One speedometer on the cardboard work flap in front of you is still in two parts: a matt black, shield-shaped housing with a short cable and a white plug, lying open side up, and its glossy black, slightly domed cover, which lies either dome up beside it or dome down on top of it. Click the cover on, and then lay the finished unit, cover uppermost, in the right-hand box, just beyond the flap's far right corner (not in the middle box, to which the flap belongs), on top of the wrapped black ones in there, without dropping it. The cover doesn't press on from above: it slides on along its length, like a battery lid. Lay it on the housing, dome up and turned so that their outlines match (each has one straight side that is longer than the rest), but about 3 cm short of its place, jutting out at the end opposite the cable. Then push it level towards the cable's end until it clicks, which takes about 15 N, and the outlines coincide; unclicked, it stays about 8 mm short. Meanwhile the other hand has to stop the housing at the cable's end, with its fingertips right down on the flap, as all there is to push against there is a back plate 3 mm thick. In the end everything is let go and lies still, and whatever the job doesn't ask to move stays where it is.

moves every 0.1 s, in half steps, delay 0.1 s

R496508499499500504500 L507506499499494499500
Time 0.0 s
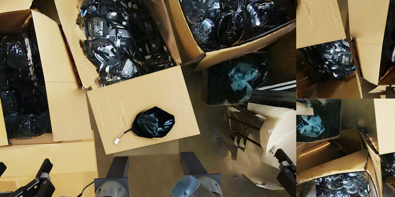C596 R580587215499588548400501495087 L439585210497588548400499496088

R490518498497498506500 L514510500497488497500
R479540498493496515495 L534526498496472493500
R470556498490494521495 L544534496493462490500
R459576495485494531491 L564548494492448486493
R455584494484494532495 L569552494490442484493
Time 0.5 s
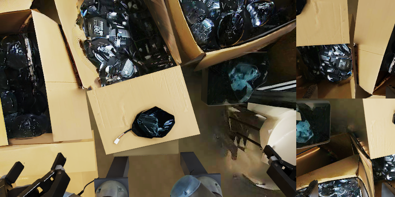C596 R576594215489589543401491493082 L446590209492590544403503477088

R449592494483492537491 L578560494489438483491
R449592494484492535495 L576558495489438483500
R449592494483492537490 L576560495489436483494
R451590492483492537495 L576558495490436484500
R449590494483492537490 L575560494487436484493
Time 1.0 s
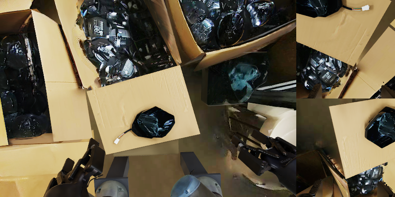C596 R565615213462587530408463491070 L463603208486594531427511433077

R449592494484492535495 L578558494487438484500
R449592494484492535491 L578558494489436483493
R449590494483492537495 L578556494489436483500
R449590494483492537491 L578556494489436483494
R449590494483492537494 L579558495489438483500
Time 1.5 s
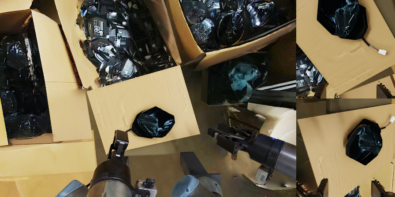C596 R552637212434574514425435493058 L482618206488598513476510404068

R449590494484492535490 L579556495492438483494
R449588494483492537495 L579558495489438483500
R455578494484492532492 L569552494490444484494
R462570495485494528500 L562546495490450487500
R475548497491496517495 L544532496494464491500
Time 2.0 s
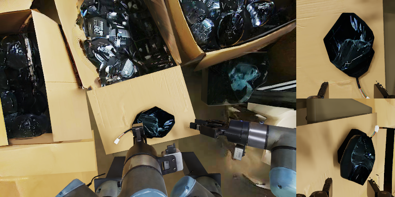C596 R542656210417555501445417498045 L499630206497600502522503403059

R482534498494498514500 L531524498494476494500
R490514498497498506500 L513510499499490496500
R494506500 L506506500
hold
hold
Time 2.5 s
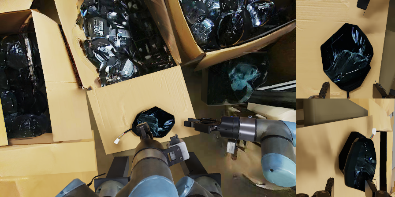C596 R539660210414550499450414500044 L503632205500600500533500405059

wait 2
R496502499
R490506498
R479512495
R470516495
R460522494501502501500
R453524495
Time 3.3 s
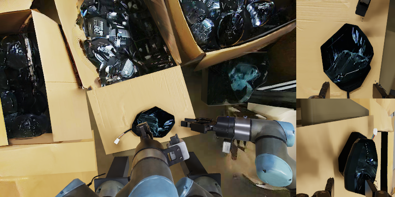C596 R535663209414551499449414500044 L503632205500600500533500405059

R453522495
R456518495
R460516497
R463514497
R465512498
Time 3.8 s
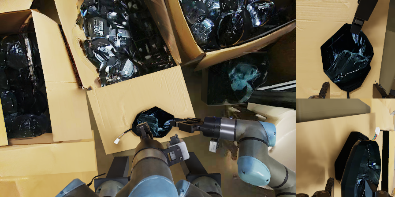C596 R526667209414550500450414500044 L503632205500600500533500405059

R466510500
R469510500
R475508500
R482506498
R487504498
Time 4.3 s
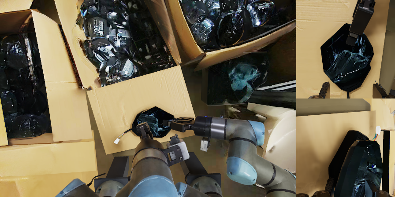C596 R519669209414550500450414500044 L503632205500600500533500405059

R493502498
R496502499
R500496500499502501492
R501492499499502504492
R504482499498500510485
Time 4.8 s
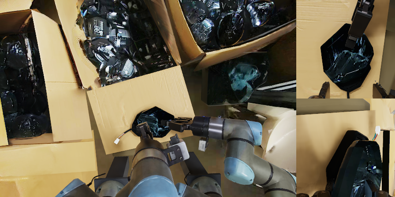C596 R518669208413550500450413500039 L503632205500600500533500405059

R504478501500500514492
R504472501501500516487
R503472500501500516493
R504474501501500516489
R504476501501500513495
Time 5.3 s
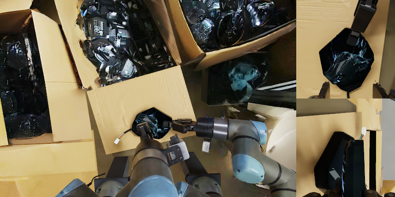C596 R518662208408539500461408500022 L503632205500600500533500405059

R501482501500500508486
R501486501500500506491
R501492501500500503483
R500496500500500503491
R500496500500500500491
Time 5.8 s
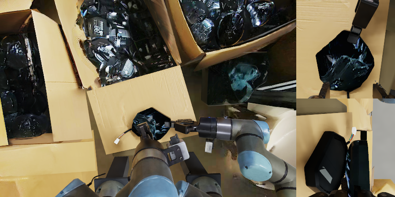C596 R519660208406535500465406500009 L503632205500600500533500405059

R500496500500500500491
R504488501494502500491
R506482500489504500491
R513466502475508500491
R518456502465510498491
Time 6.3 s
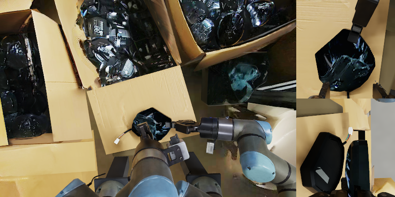C596 R519656208406535499465407508009 L503632205500600500533500405059

R525448506448514498491
R525448506438518496491
R522458512428522495491
R521466513424522493491
R518472516421522493491
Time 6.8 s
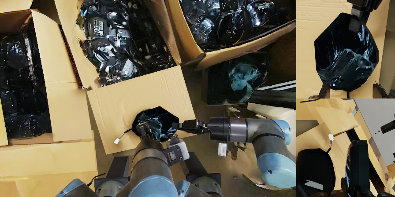C596 R524646210407536496467420550009 L503632205500600500533500405059

R520472514419522495491
R518476516421522493491
R520480514422522492491
R520488514422524489491
R521494513422524489491
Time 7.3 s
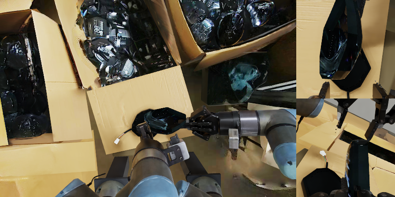C596 R529640213408537489476469592009 L503632205500600500533500405059

R522502512421524488491
R522504512422524486491
R522506512422524486491
R522506512422524486491
R524510510422524486491
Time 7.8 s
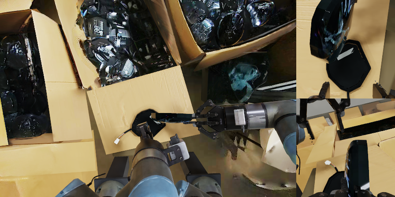C596 R533641216409538484495530595009 L503632205500600500533500405059

R524510510422524483491
R521518510422524483491
R517526509422524483491
R510542504424524482491
R506552503425524481491
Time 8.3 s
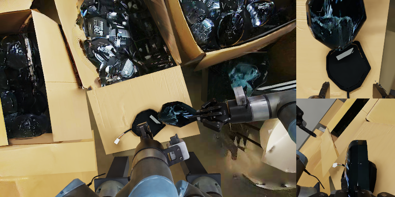C596 R538645219410537477520582554009 L503632205500600500533500405059

R501554501432520482491
R499550499441518485491
R499536499459512490491
R500526497473510493491
R500512497487504496491
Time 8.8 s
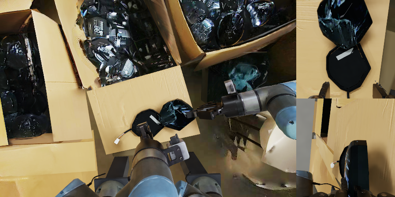C596 R538655219411537473534593515009 L503632205500600500533500405059

R499506499493502498491
hold
hold
hold
hold
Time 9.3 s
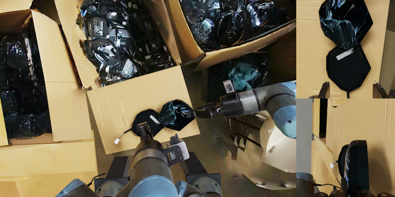C596 R538656219411537473536593510009 L503632205500600500533500405059

R493502496
R483502491
R461502482500502503491
R445500475
R428502467499504504491
R424504465
R435510471500504503491
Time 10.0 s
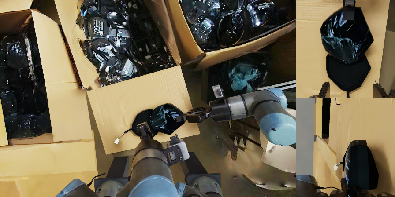C596 R526657213410535474533594509009 L503632205500600500533500405059

R451514478
R475518488
R486520494
R499516499
R499512499
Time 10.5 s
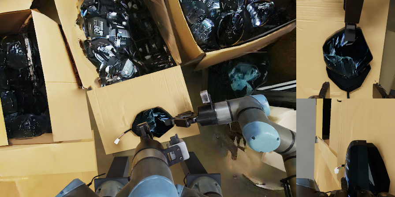C596 R519660210409534475533594509009 L503632205500600500533500405059

R499506499 L499502499
L496506499
R500502497499500501521 L490514496
R501500499499500501521 L489520494500498500500
R501508499500500497521 L485526493
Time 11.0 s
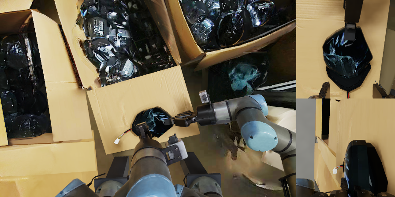C596 R519661210409534475533594509014 L502634205500600500533500405059

R501514501503500494511 L483530491500496500500
R503522500503500492500 L480532491
R503522500502500490500 L480534491500496500500
R504524499503500489500 L479534493
R501524499503500489500 L479534490500496500500
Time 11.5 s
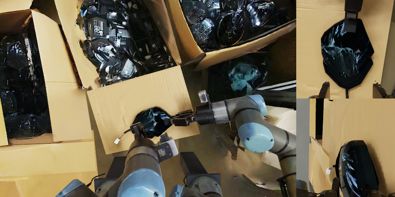C596 R520665211412540476539592510030 L497642203500600499535500406059

R501522499504500490500 L480532491
R501520499502500490500 L480534491500496500500
R503514500502500493500 L482530493
R501512499 L485526493
R501506499 L490516496
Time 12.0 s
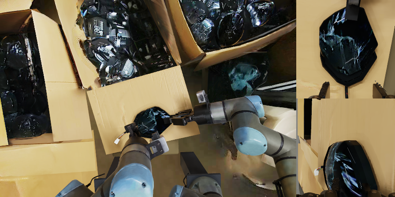C596 R520669211414546477544589512030 L493649201500600499537499407059

R500504497 L493512496501498499500
R506500500 L496504499
R510500502
R521498505500500497500
R530496507
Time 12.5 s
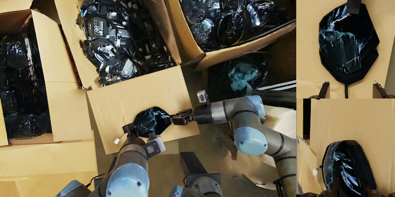C596 R521670211414546477544589512030 L492651200500600500538500408059

R538488510494506491500
R539484512490510484500
R538476510481518471506
R535472510476522464506
R530472510474532459509
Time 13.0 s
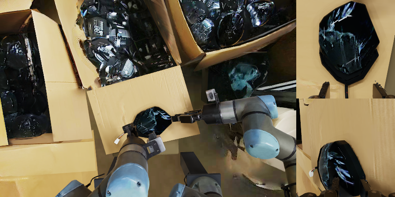C596 R529667213419554479556583501033 L492651200500600500538500408059

R523478509474534456500
R511490506475540454500
R506500506477542456500
R497510506481548457500
R494516506484548457500
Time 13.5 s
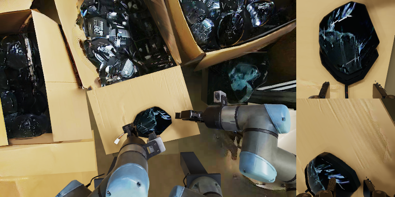C596 R533664215439578489576554463039 L492651200500600500538500408059

R490518504484550457500
R490518504484548457500
R490518504485548459500
R490520504485548459500
R491518503486544463500
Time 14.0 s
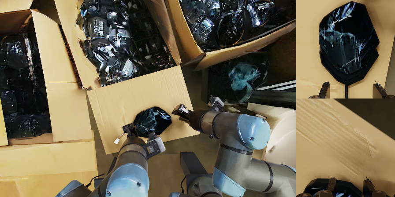C596 R531668217466594497567522429039 L492651200500600500538500408059

R494514503486540466500
R497510503492528474500
R497506503495518483500
R499504501499508493500
hold
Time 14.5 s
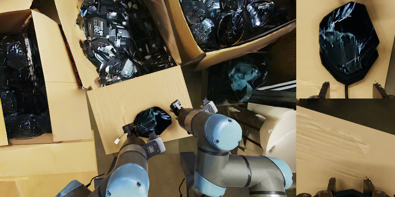C596 R530670217482598496554506416039 L492651200500600500538500408059

hold
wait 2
R499502499 L499506499
R496504499 L497512497
R490508496 L489530494
R487512493 L485542493
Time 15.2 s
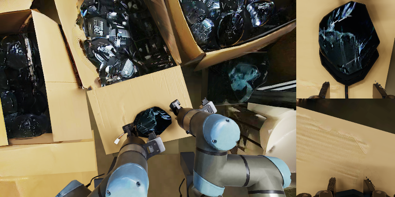C596 R529671217483598496553506415039 L492653200501600500538500408059

R483514491 L478560488
R480514491 L476568487
R477510491 L476572487
R477508491 L479568490
R477504491 L485562493
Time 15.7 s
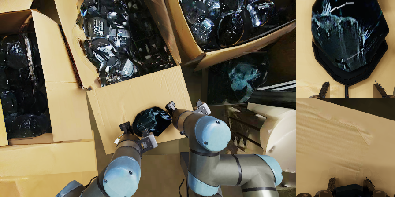C596 R525673215483598496553506415039 L487667198501600500538500408059

R479502493 L489556494
R482500493 L497546497
R486500494 L500538497
R490500496 L501526499
R492500497 L500520497
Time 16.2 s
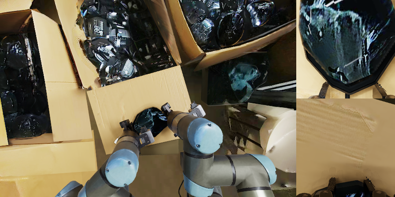C596 R521674214483598496553506415039 L486677198501600500538500408059

R496500499 L499512499
L497510497
L499504499
L499504499
hold
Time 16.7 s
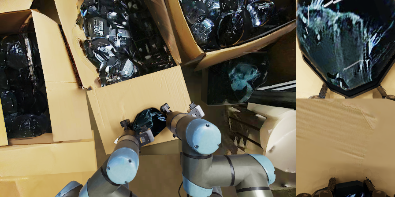C596 R521674213483598496553506415039 L486678198500600500538500408059

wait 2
L499504499
L499506499
L499506499
L499506499
L499506499
L499506499
L499504499
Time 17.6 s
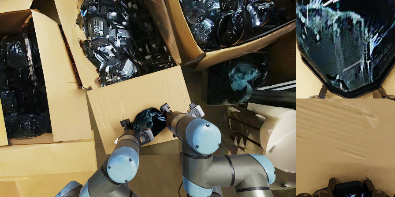C596 R521674213483598496553506415039 L486679198501600500538500408059

L499504499
L500504497
L500504497
L497502497
L497502497
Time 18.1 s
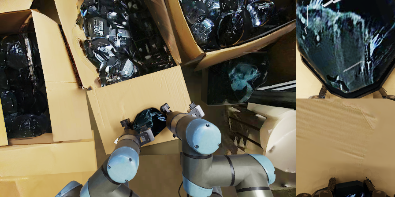C596 R521674213483598496553506415039 L486679198501600500538500408059

L497500497
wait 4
R494500497
R490500496
R485500493
R483500494
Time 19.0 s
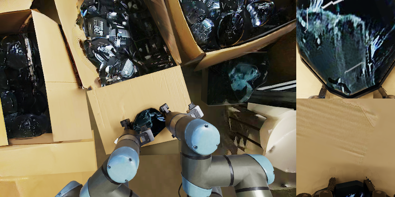C596 R519674213483598496553506415039 L486679197501600500538500408059

R487500496
R489500497
R489498497
R489498497
R490498496
